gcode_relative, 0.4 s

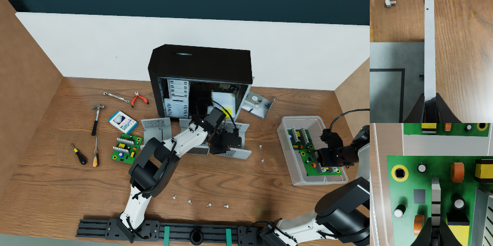R 283 -470 142, 20 3 -98, 9 -100 -1, 6. L 334 -119 89, -6 -65 -75, -99 11 -2, 9. Camera 6 48 870, 50 3 -87, 6 -100 0

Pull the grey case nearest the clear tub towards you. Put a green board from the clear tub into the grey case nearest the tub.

T1 G91 G1 X-4.4 Y-0.3 Z9.2 A1.3 B1.6 C-0.3 S0.5
T2 G91 G1 X-0.2 Y-0.4 Z0.2 A0.0 B0.0 C0.0 S1.1
